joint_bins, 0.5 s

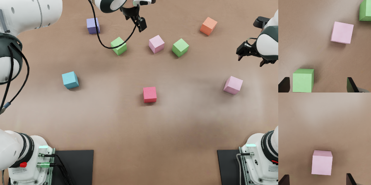R joints 4 -28 8 -157 6 128 27, 345 -451 200, -4 0 -100, -34 -94 2, 89. L joints -29 28 -16 -91 9 125 1, 538 48 216, 9 -10 -99, -76 -65 0, 89. Camera -98 24 1029, 35 1 -94, -1 -100 -1

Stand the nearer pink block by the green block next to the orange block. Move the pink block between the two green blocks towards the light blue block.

131 133 137 108 134 154 142 255 116 162 127 160 134 132 138 254
